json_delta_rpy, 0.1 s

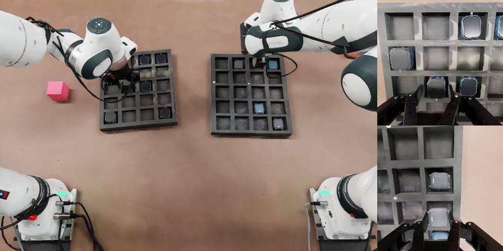R 553 -278 56, 0 -2 -100, 100 -2 0, 45. L 444 265 56, 0 -1 -100, 8 -100 1, 57. Camera -91 3 1028, 34 1 -94, 0 -100 -1

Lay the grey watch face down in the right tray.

{"right": {"grip": 0.05}, "left": {"grip": 0.64}}
